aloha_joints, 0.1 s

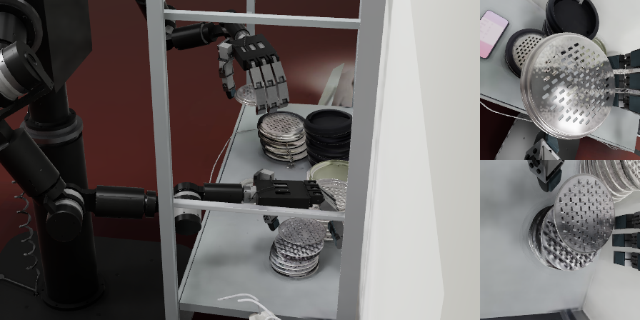R joints 117 -78 -93 -52 27 -4 -29, 607 -160 77, -5 -2 -100, -91 40 3, 114, tips -110 -42 144, -160 -172 127, -137 -196 130, -110 -215 122. L joints -75 -43 -116 109 -109 -54 -113, 428 253 232, -4 7 -100, 91 -40 -7, 94, tips -109 42 144, -149 160 132, -124 182 131, -97 199 123. Camera 724 -1756 1183, -13 86 -49, 99 15 0
[-1.317, -0.756, -2.019, 1.907, -1.900, -0.937, -1.975, 0.83, -0.109, 0.042, 0.144, -0.149, 0.160, 0.132, -0.124, 0.182, 0.131, -0.097, 0.199, 0.123, 2.044, -1.361, -1.630, -0.911, 0.468, -0.066, -0.504, 1.00, -0.110, -0.042, 0.144, -0.160, -0.172, 0.127, -0.137, -0.196, 0.130, -0.110, -0.215, 0.122]

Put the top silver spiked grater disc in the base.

[-1.317, -0.758, -2.017, 1.913, -1.903, -0.938, -1.975, 0.81, -0.109, 0.043, 0.144, -0.149, 0.160, 0.132, -0.125, 0.183, 0.131, -0.097, 0.199, 0.122, 2.052, -1.362, -1.632, -0.904, 0.468, -0.068, -0.504, 0.77, -0.105, -0.041, 0.145, -0.147, -0.157, 0.133, -0.117, -0.172, 0.137, -0.089, -0.188, 0.129]
